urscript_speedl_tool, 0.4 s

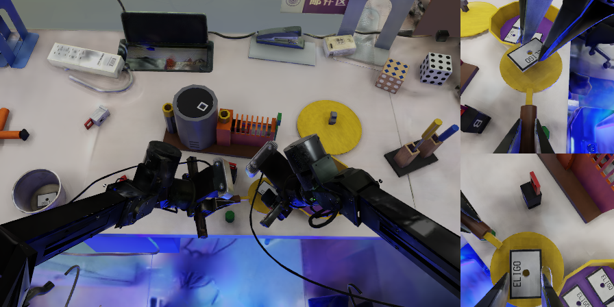R 93 742 310, -38 86 33, 64 -1 77, 29. L 5 760 302, 81 57 14, 17 1 -99, 16. Camera 840, 1 88 47, 100 -1 0

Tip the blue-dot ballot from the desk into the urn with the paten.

speedl(in_tool([-0.012, 0.000, 0.023, 0.00, 0.00, 0.00]), a=5) # right
rq_move(189) # right
speedl(in_tool([0.000, 0.000, 0.000, 0.00, 0.00, 0.00]), a=5) # left
rq_move(255) # left
